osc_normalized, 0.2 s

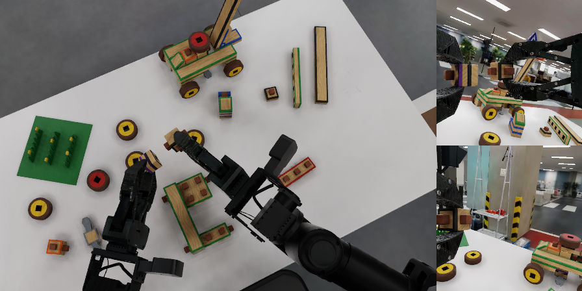R 507 -57 188, 89 36 -28, -21 -23 -95, 31. L 493 28 166, 79 -61 -5, -22 -21 -95, 31. Camera 221 -8 1004, 28 -13 -95, -43 -90 0

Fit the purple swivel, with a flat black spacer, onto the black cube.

[0.000, 0.000, 0.000, 0.000, 0.000, 0.000, 1.00, -0.002, -0.010, 0.006, -0.007, -0.006, 0.007, 1.00]
